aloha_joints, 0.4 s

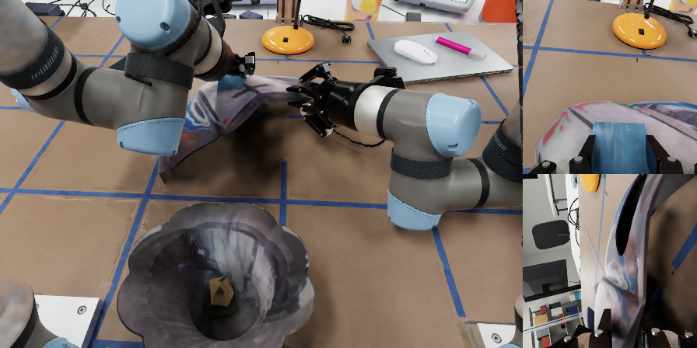R joints 99 -45 134 -246 -57 84, 507 -14 86, 67 66 -34, -33 -15 -93, 22. L joints -104 -112 -134 23 90 -14, 542 109 108, 72 -16 -67, -7 -98 16, 44. Camera -68 11 481, 68 5 -73, 6 -100 -1
[-1.810, -1.961, -2.333, 0.408, 1.566, -0.241, 0.51, 1.724, -0.790, 2.337, -4.288, -0.989, 1.466, 0.25]

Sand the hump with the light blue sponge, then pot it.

[-1.725, -2.006, -2.435, 0.635, 1.443, -0.233, 0.05, 1.722, -0.788, 2.340, -4.283, -0.988, 1.463, 0.00]
